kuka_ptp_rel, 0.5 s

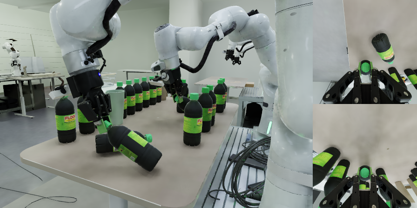R joints 31 29 21 -85 -16 92 -13, 437 8 113, -12 -29 -95, 93 -37 0, 31. L joints 0 7 11 -114 -2 102 1, 484 498 115, -30 -6 -95, 20 -98 0, 31. Camera 98 962 315, 42 -88 -22, -90 -43 1

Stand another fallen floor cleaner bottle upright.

R: PTP_REL {A1 -4.26, A2 -9.01, A3 -2.73, A4 -6.57, A5 6.62, A6 -5.19, A7 7.74}
R: GRIP(0.1)
L: PTP_REL {A1 -2.56, A2 -11.62, A3 -2.61, A4 -7.76, A5 5.96, A6 -6.80, A7 8.36}
L: GRIP(0.1)
